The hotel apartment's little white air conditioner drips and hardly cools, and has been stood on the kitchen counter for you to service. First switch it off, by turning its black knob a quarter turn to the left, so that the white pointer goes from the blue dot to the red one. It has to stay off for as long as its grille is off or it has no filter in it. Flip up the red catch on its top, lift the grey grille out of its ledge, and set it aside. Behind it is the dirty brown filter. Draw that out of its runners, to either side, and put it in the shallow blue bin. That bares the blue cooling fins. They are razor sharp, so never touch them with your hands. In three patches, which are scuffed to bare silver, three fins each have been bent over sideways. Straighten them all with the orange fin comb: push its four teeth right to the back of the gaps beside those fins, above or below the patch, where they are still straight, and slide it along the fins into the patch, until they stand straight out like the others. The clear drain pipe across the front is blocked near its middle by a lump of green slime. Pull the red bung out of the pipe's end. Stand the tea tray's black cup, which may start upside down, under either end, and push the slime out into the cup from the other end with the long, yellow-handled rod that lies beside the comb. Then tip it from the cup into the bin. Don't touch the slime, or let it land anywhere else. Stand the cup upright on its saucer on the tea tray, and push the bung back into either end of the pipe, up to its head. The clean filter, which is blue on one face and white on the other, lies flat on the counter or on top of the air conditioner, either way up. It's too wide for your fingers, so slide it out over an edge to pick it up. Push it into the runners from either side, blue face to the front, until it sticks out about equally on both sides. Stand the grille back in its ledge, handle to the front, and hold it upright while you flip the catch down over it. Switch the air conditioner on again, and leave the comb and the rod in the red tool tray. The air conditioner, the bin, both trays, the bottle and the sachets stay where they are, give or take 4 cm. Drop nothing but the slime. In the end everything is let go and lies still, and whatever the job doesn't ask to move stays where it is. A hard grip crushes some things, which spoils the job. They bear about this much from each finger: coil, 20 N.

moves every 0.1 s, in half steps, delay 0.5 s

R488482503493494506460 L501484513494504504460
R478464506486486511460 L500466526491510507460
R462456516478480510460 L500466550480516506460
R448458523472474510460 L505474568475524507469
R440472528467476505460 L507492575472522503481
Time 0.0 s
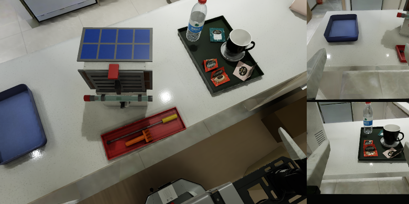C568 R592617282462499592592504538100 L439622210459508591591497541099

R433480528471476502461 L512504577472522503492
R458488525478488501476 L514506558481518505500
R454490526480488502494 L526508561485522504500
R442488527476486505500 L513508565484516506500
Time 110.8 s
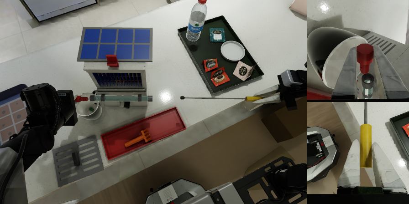C568 R587652311421561502503500600016 L435653314500571570501430571021

hold
R472510505500494500490 L507494499500502496490
R445520511498488499490 L514488497499504493490
R448516508498488499490 L511488496
R444512498497488501490 L512490498
R434510495497488503490 L515490500
R421510492496484505490 L522490499
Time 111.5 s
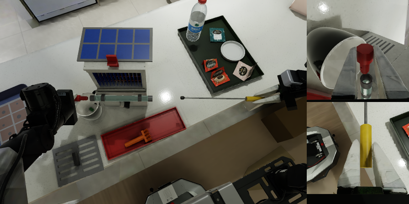C568 R586652311421561502502500600016 L436652314501571571500429571021

R443508490497488503490 L516488498
R444510493497488501490 L519490497
R434510495499488502490 L525490498
R421512496501484503490 L530490500
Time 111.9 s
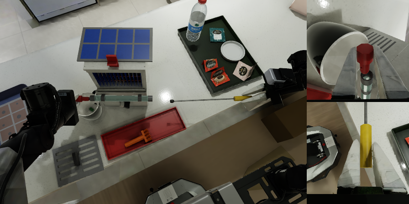C568 R576655313421561495496502600016 L438653314504572570499430572021

R443508497501488503490 L530490500
R445510496502488501490 L537490501502506496490
R436514496500490500490 L541492501502506496490
R422516494503488499490 L546492500503508497490
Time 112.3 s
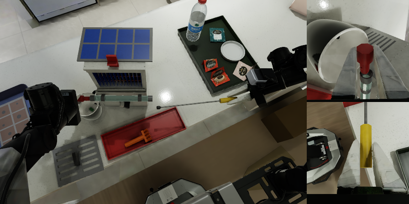C568 R564656312421560487488505599016 L438652314501572570498430572021

R445512496503490499490 L548490501502510495490
R446512494502490501490 L552492501502512495490
R437516494502492501490 L556492502502512495490
R423522491504490500490 L563492501502512495490
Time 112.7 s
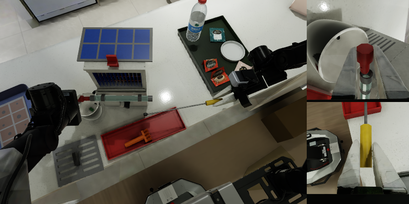C568 R553659311422560481481506598016 L438652313499572570497430572021

R445514491504492500490 L563492501501514494490
R445512491504492500490 L562492503501516492490
R437514490504492500490 L562492503501516492490
R422516488507488503490 L562494503501518492490
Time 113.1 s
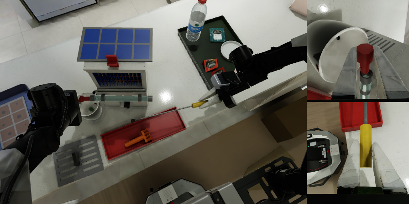C568 R541662310424561477475506597016 L438652313497571570496430571021

R445512487505492502490 L562492503501518492490
R455522489505494502490 L553492503501518492490
R450532489505494502490 L547492503501518492490
R467542490 L547492503501516492518
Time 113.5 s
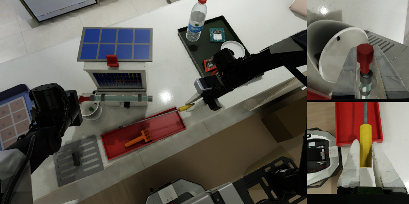C568 R530665308426562474471505595016 L438652313495571570496430571021

R487544490 L528496501501508498518
R501542498 L505478478500502500513
R502542501 L498458455
R502526501500502500514 L493452447502510510500
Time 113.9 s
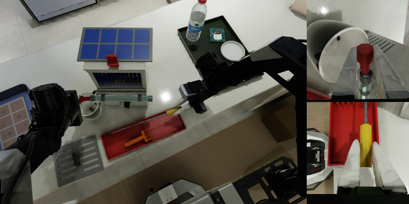C568 R519669306427562473466501594016 L440652313498571570496430571021

R503510499498500499512 L486460452505518518500
R505478504499500502509 L479488463505522524540
R509456508 L477506473506526527540
R510442513 L481514483508526527540
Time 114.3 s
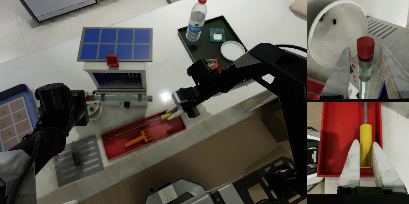C568 R515677305427562472464500593016 L446650312504571570498430572037

R510442511 L480514487508526527530
R506466507 L484510493510526528518
R502486505 L484508497511526529507
R499496502 L487508499512526527500
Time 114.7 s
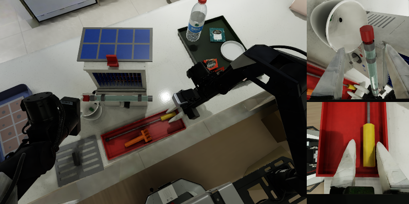C568 R516678304427562470464502593026 L444645304505570572518429568060

L488508502513526525500
L491514500513526525500
L494518499511528524500
L499524493512530523500
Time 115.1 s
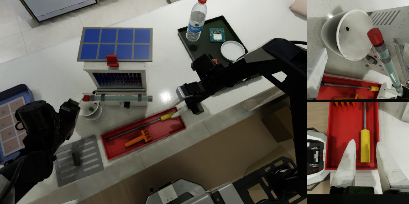C568 R518670306426561471464500593026 L440647303506565575545431557098

L498526488514530519500
L500534480512530518500
L501536477512530518500
L502536475514530517500
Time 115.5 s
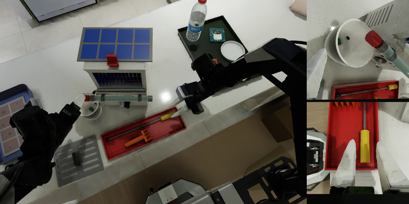C568 R518669306426561471464500593026 L439647304510558581567436538098

L502536475514530517500
L499538478514528517500
L497538481516528518500
L491536490519526521500
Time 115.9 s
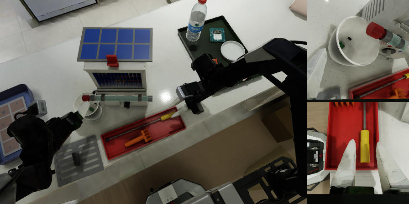C568 R518669306426561471464500593026 L440650303521550584582444513098

L486538496521522522500
L487536501521518522500
L487534501517514521500
L488528502512510516500
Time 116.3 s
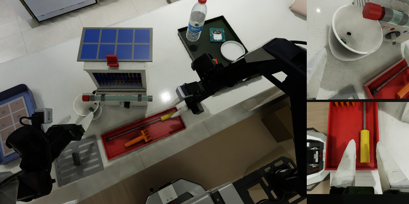C568 R518669306426561471464500593026 L441654299534543584589456487098

L489522500512510516500
L491518500514510517500
L489518500515510515500
L492514499509506510500
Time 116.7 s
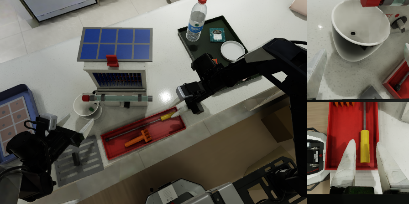C568 R518669306426561471464500593026 L439660299541535584591474467098

L493514495509506510500
L497510492511508516500
L495512491507504509500
L496508494
